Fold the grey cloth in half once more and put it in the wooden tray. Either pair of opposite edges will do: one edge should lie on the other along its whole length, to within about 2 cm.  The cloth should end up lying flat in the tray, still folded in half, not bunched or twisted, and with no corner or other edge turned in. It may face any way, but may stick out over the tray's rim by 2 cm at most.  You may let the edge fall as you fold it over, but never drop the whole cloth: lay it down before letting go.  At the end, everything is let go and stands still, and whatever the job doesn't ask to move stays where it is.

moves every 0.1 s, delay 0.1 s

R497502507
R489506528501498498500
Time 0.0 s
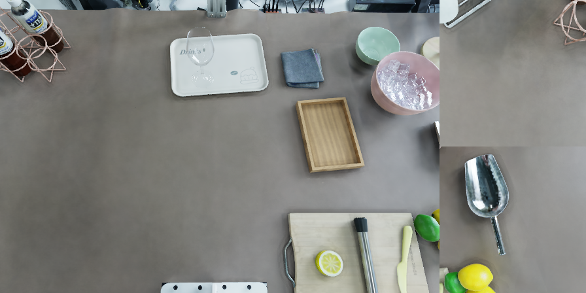C570 R687638294491598480599506484087 L298641339504600497598497521088

R474514559502496495500
R451522595503493493500
R422532626505491491500
R430527606504492493500
R399533620506491493500
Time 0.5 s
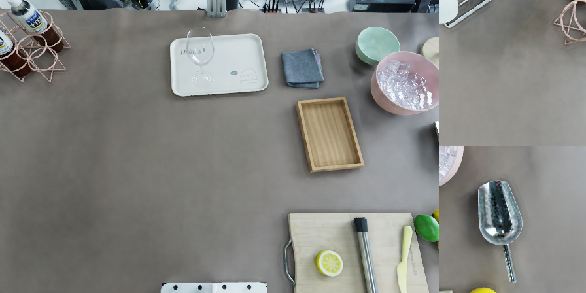C570 R678643314497598482599501489087 L298641339504600497598497521088

R419525587505493496500
R385531601507492496500
R408524575506494498500
R370530586507493499500
R396523564506495499500
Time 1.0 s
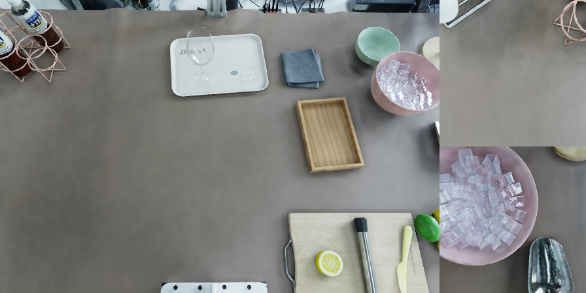C570 R651652344504599487600496497087 L298641339504600497598497521088

R360528570507494501500
R389521551506495501500
R360524552507495502500
R391517536505496502500
R372518534506496503500
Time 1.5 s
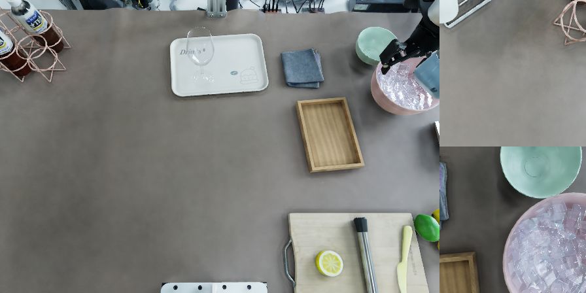C570 R615659364504600494600496502087 L298641339504600497598497521088

R372516527505496504500
R398512520504497504500
R416509514503498503500
R446505508502499502500
R467503504
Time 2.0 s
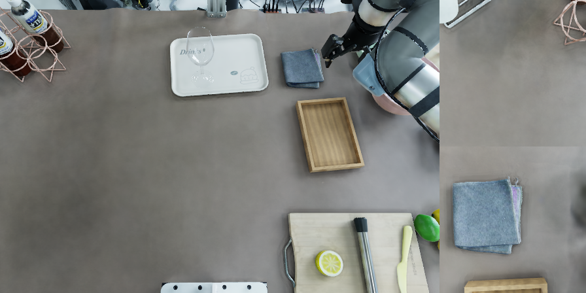C570 R583664372501600499600499505087 L298641339504600497598497521088

R481501502
R490501501
R494500500
R497500500
hold
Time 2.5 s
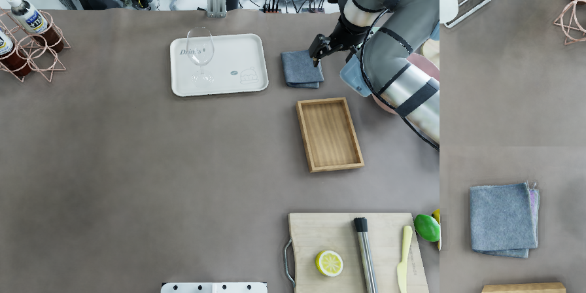C570 R576664373500600500600500505087 L298641339504600497598497521088

hold
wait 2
R499503503
R492512511
R483524522500499500500
R472537532
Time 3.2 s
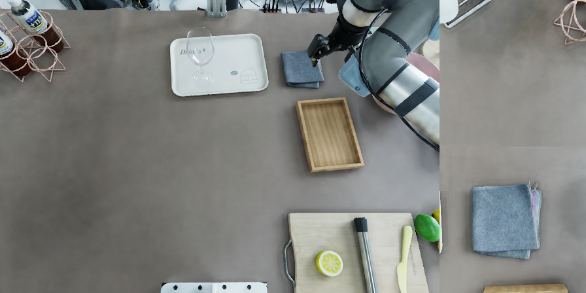C570 R576665374500600500600500505087 L298641339504600497598497521088

R463546538
R458552540
R457551537500499500500
R461546530
R470535522
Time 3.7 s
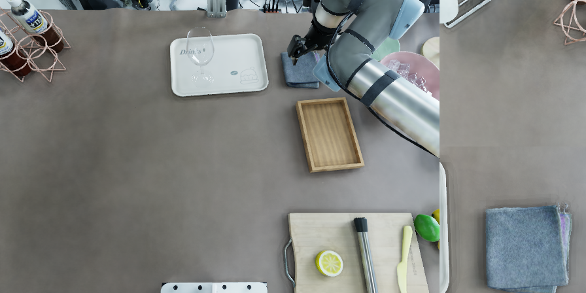C570 R565678385500600500600500506087 L298641339504600497598497521088

R480523513
R488514507
R493507503
R496504502
R498502501
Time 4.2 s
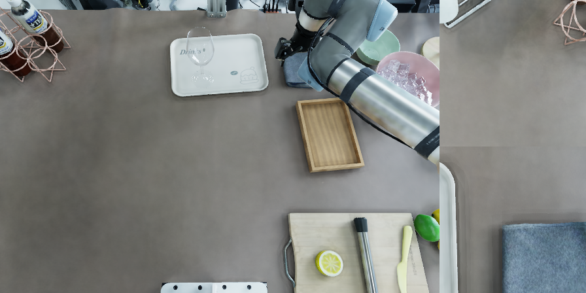C570 R560685389500600500600500507087 L298641339504600497598497521088

hold
hold
hold
hold
R498503500500499500460
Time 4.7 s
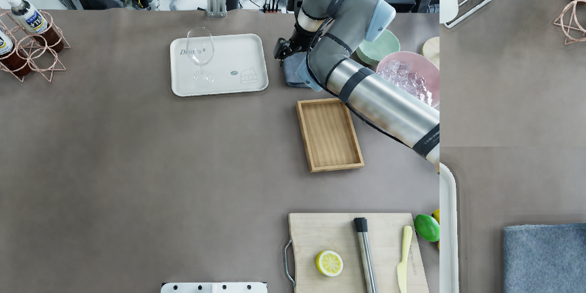C570 R559686389500600500600500507087 L298641339504600497598497521088

R496505501500499500460
R495508502500499500460
R494509502
R494509502500499500460
R494509502500500500464
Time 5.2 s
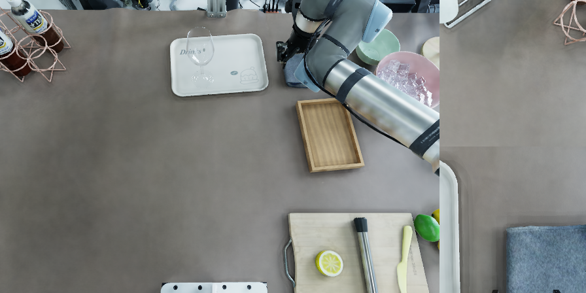C570 R558688390500600500600500508052 L298641339504600497598497521088

R495508502500500500474
R495507502500500500474
R495507502500500500486
R496506502
R496506501
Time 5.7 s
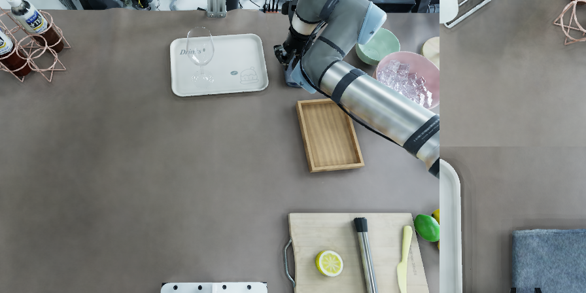C570 R556690390500600500600500508021 L298641339504600497598497521088

R497505501
R497504501
R497504501
R498503501
R498504501
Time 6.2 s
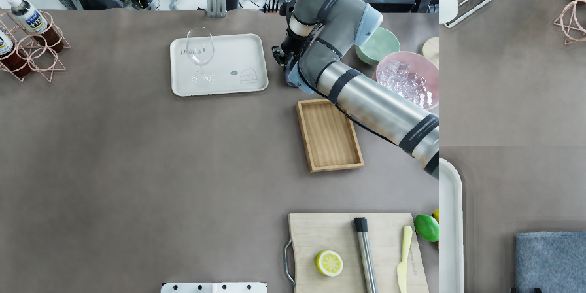C570 R555691391500600500600500508021 L298641339504600497598497521088

R499504500
R500504500
R500504500
R500504500
R500504500
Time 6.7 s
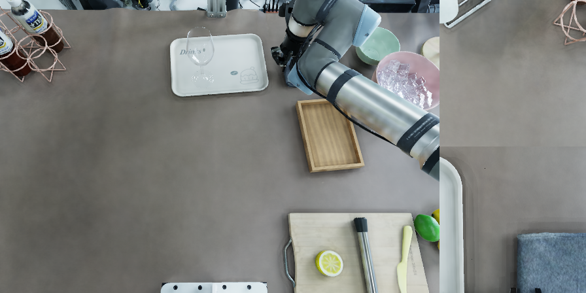C570 R555692391500600500600500508021 L298641339504600497598497521088

R500504500
R500504499500500500478
R500504499500500500478
R501503499500500500478
R501503499
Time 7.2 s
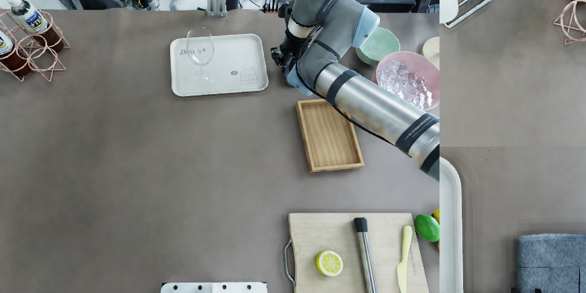C570 R555693391500600500600500508016 L298641339504600497598497521088

R503503499500500500490
R503503499500500500491
R503502499500500500491
R503502499500500500491
R503502499
R503502499
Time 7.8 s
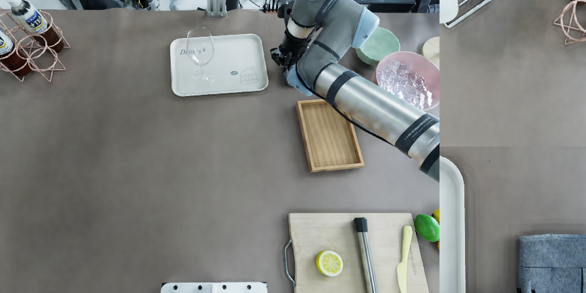C570 R554694391500600500600500508009 L298641339504600497598497521088

R502501499
R502501499
R502501499
R502501499
R502501499
R502501499
R502501499
R502501499
R502501499
R502501499
R498496498
R488484494
R475466487
R463447478
R458434470
R460431466
R469441468
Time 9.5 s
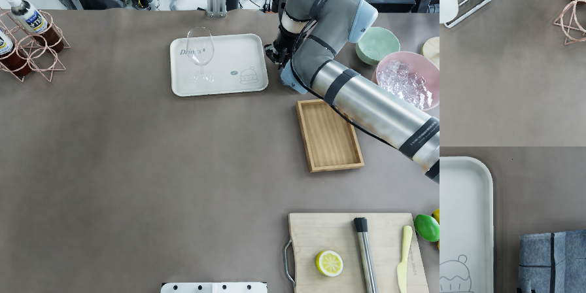C570 R547683387500600500600500508009 L298641339504600497598497521088

R479458476
R488474485
R494486492
R497493496
R499496498
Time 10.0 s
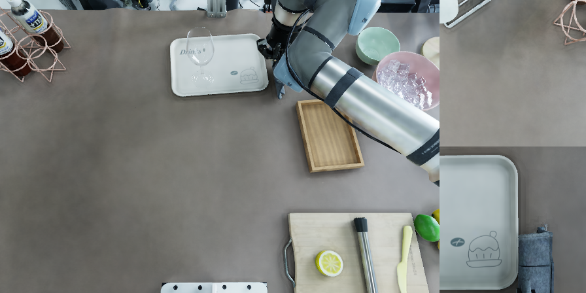C570 R541671380500600500600500508009 L298641339504600497598497521088

R500498499
hold
hold
hold
R500501497
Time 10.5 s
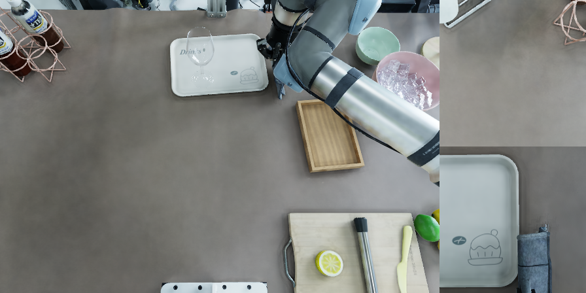C570 R540671380500600500600500508009 L298641339504600497598497521088

R501502488
R503504473
R506505456
R510505439
R513502424
R517498413
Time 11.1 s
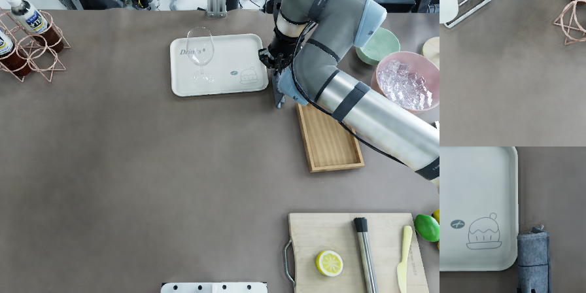C570 R542672370500600500600500508009 L298641339504600497598497521088

R520493407
R522489406
R523486412
R521485424
R517487442
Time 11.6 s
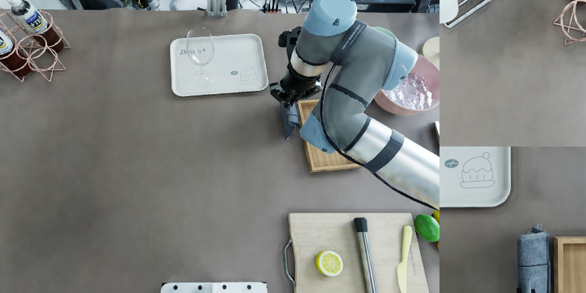C570 R547670344500600500600500508009 L298641339504600497598497521088

R511490462
R507494478
R503497489
R501499495
R500500498
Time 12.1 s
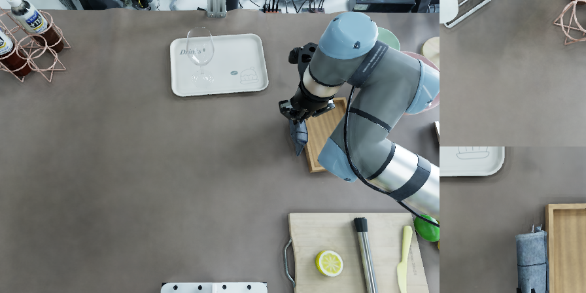C570 R550667332500600500600500508009 L298641339504600497598497521088

hold
hold
R525508505
R582523514
R639534517
R629530516
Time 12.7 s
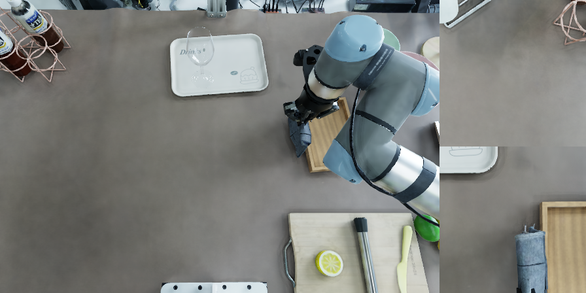C570 R557669332500600500600500508009 L298641339504600497598497521088

R600522511
R587517505
R558510503
R540507502
R524503501
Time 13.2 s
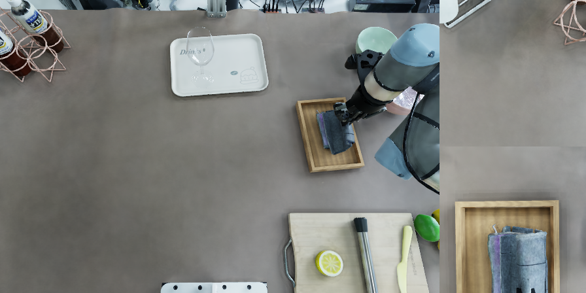C570 R588676335500600500600500508009 L298641339504600497598497521088

R513501501
R506500501
R503500502
R502500502
R501500501
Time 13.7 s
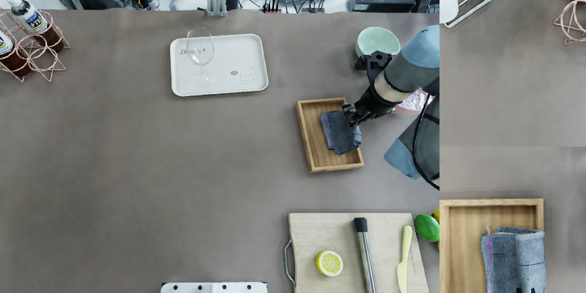C570 R592677335500600500600500508009 L298641339504600497598497521088

hold
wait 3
R494497500
R489495499
R484497498
R480500498
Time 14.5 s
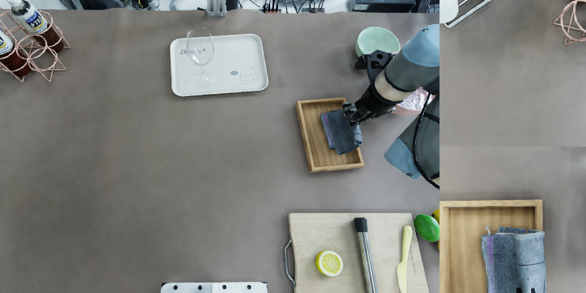C570 R592676335500600500600500508009 L298641339504600497598497521088

R478504497
R479506497
R480507498
R482507498
R484507498
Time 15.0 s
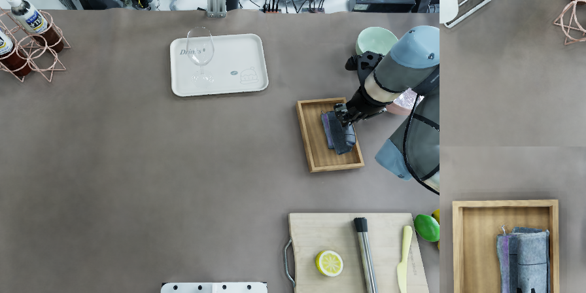C570 R586677335500600500600500508009 L298641339504600497598497521088

R486508498
R488508498
R489508498
R490508498
R491507499
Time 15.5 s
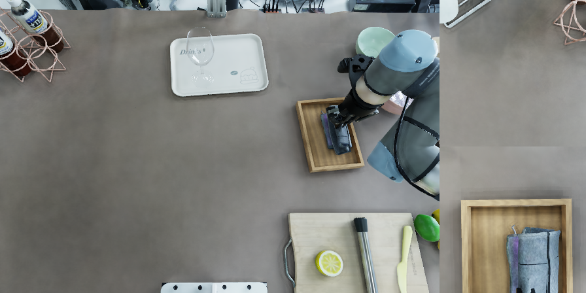C570 R583679335500600500600500508009 L298641339504600497598497521088

R491507499
R492506499
R493506499
R493505499
R494504499
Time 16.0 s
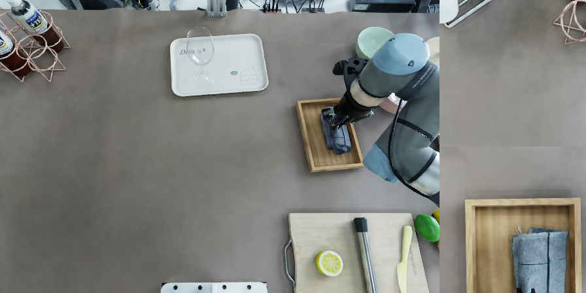C570 R581681334500600500600500508009 L298641339504600497598497521088

R496504499
R497504499
R498504499
R498504499
R499504499
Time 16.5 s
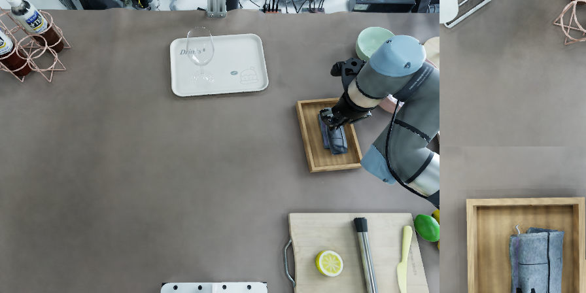C570 R580682334500600500600500508009 L298641339504600497598497521088

R499504499
R499505499
R499505499
R499505499
R500505499
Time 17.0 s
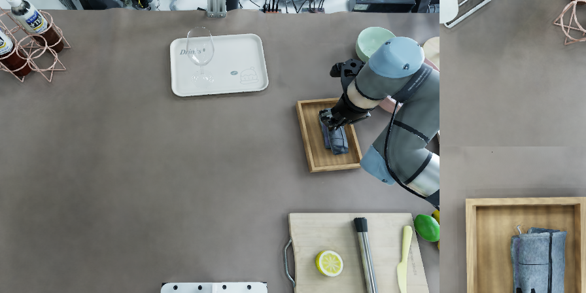C570 R580683334500600500600500508009 L298641339504600497598497521088

R500505499
R500504499
R500503499
R500502499
R500502499
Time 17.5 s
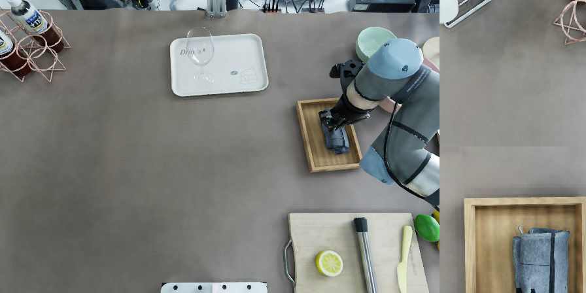C570 R580684334500600500600500508009 L298641339504600497598497521088

R499502499
hold
hold
hold
hold
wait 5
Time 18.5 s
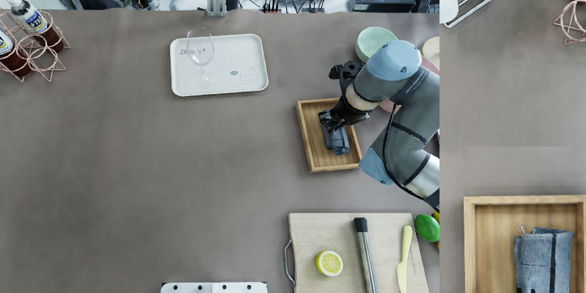C570 R580685334500600500600500508009 L298641339504600497598497521088

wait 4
R501499500500500500514
R501498500500500500509
R501497500500500500509
R501496500500500500509
R501491499
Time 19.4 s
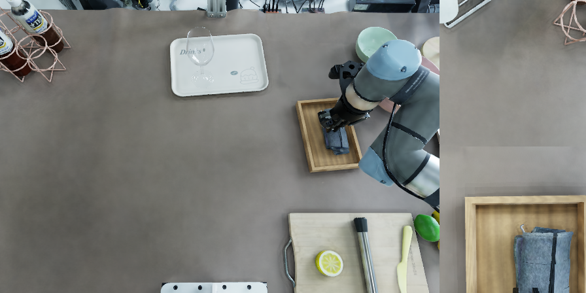C570 R580685334500600500600500508018 L298641339504600497598497521088

R501486498
R501482497
R501479497
R501482497
R502482495500500500536
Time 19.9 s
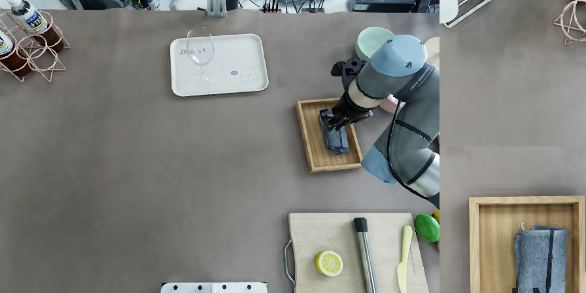C570 R579680334500600500600500508018 L298641339504600497598497521088

R502482492500500500536
R503481489500500500536
R503480487500500500535
R503482488500500500521
R502482488500500500540
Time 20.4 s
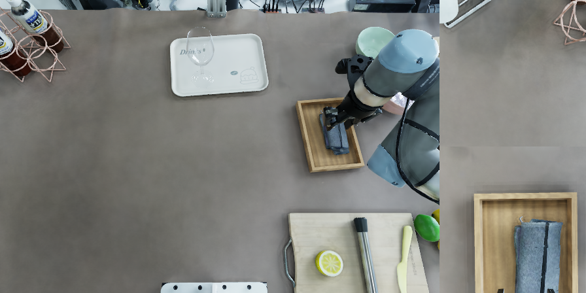C570 R580675331500600500600500508050 L298641339504600497598497521088

R502482488500500500533
R502481487500500500534
R502481486500500500533
R502483488500500500520
R502487491
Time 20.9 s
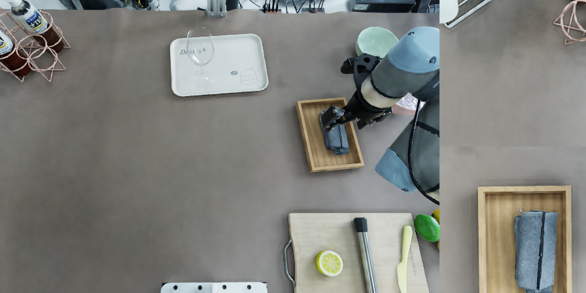C570 R580669327500600500600500508085 L298641339504600497598497521088

R502492494
R502495497
R502498498
hold
hold
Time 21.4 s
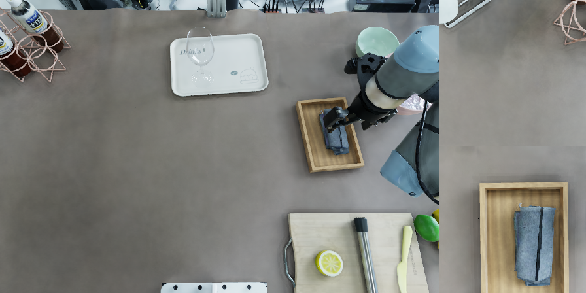C570 R580667326500600500600500508087 L298641339504600497598497521088

hold
hold
hold
hold
hold
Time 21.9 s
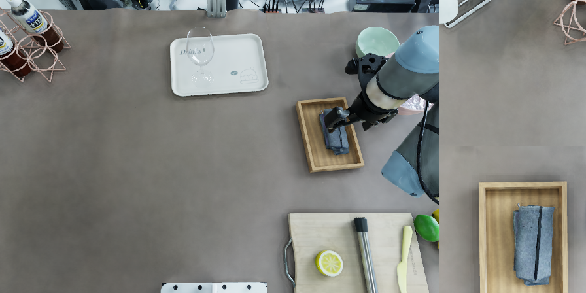C570 R581667325500600500600500508087 L298641339504600497598497521088

hold
hold
hold
hold
hold
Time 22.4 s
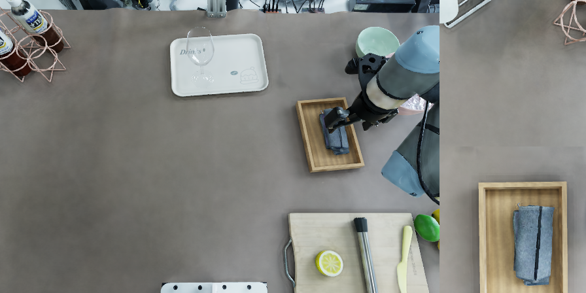C570 R581667325500600500600500508087 L298641339504600497598497521088

hold
hold
hold
hold
hold
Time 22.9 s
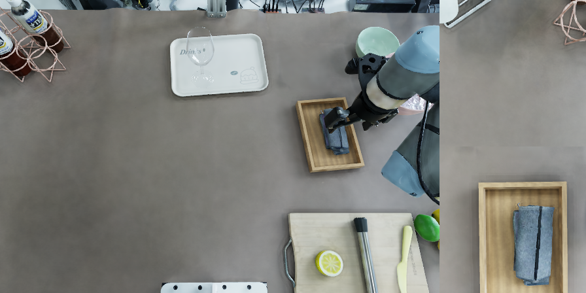C570 R581667325500600500600500508087 L298641339504600497598497521088

done
